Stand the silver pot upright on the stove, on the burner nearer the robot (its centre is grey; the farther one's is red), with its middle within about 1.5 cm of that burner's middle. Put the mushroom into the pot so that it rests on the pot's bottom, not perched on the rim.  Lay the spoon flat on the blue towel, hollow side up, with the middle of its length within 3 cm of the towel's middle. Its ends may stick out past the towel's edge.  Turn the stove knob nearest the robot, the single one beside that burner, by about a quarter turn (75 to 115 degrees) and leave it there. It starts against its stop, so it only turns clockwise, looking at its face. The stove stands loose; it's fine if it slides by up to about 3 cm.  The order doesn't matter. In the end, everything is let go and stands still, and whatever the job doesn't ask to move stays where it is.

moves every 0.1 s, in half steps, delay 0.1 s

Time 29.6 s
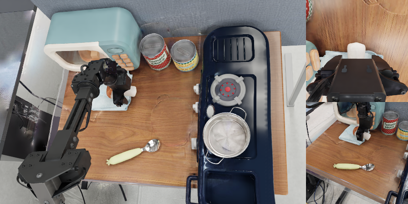C565 R428683326500600502504498600046

R504498501
hold
R504498501
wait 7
R500500500500500500490
R500500500500500500490
R500500500500500500481
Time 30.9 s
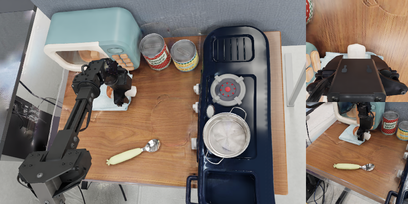C565 R428683326501600502504498600037

R497500501500500500481
R497500501500500500481
R499500502500500500484
R500500500500500500487
R499498502500500500492
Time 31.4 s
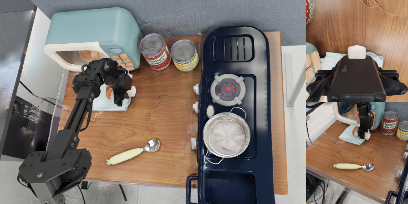C565 R428683326501600502504498600018

R500500500500500500492
R500480500500500500492
R501460498
R500444500
R497432501
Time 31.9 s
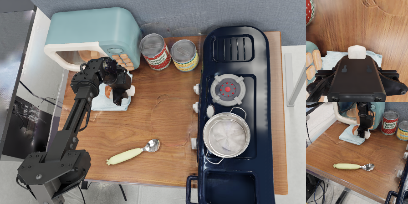C565 R428678325501600501504499600018

R500438500
R500448500
R500470500
R499486502
R498494499
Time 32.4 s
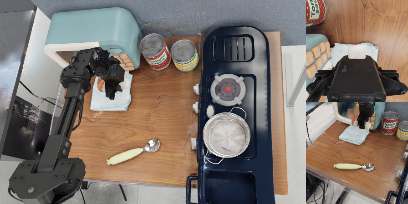C565 R428669326501600503505497600018

R498494499
R498494499
R498494499
R499494497
R498494499
R498496499
R498494499
R499494497
R498494499
R498494499
R523492485498494499490
R547490473497488501490
R583484457499484502490
R609486442497484501490
R621484438497486501490
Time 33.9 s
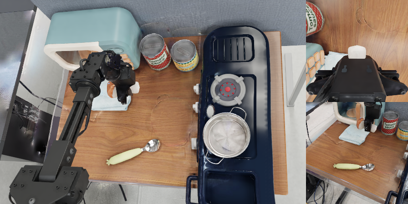C565 R441667318501600500491500600017

R624482437499484502490
R624484435499484504490
R622486434499486504490
R623486432497486503490
R622486430497486503490
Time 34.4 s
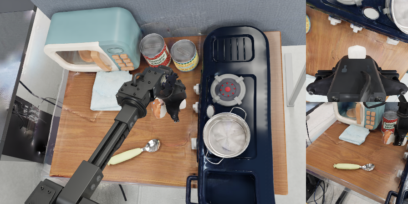C565 R471664305501600500470501596017

R617488432497486503490
R614488433499486504490
R589506449499490502490
R565528461499498502490
R531546480
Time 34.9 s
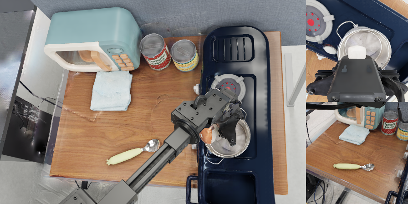C565 R493665290498600497459502591017

R511552494
R499544497
R494536498
R494520498497496503522
R493508497497496503522
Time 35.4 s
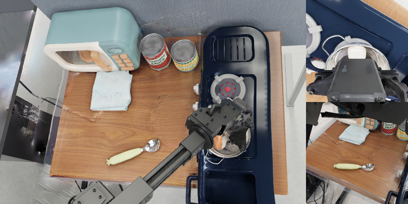C565 R496672291500600498460502591023

R495504496499498504515
R494502498
R494502498
R496502499
R494502498
R494502498
R494504498
R496504499
R496502499
R494502498
R494502498
R494504498
R496504499
R493474497
R488444497
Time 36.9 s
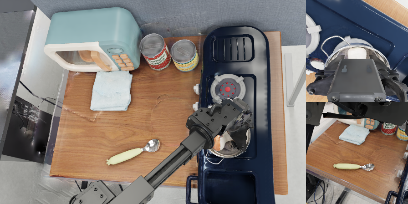C565 R495672290499600497460502591038

R486424499
R483412504
R461436502
R437462501503498497500
R396482496501500498500
